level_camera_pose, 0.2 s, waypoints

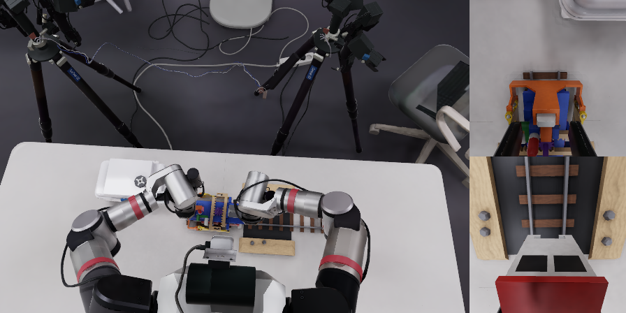R 47 1247 281, 0 100 0, -8 0 -100, 46. L -171 1221 298, -1 100 0, 8 0 100, 45. Camera 1358, -1 93 37, 100 1 0
R512812320500600500492500400046 L457805324499600500508500600045

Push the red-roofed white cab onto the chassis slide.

R511813320500600500492500400000
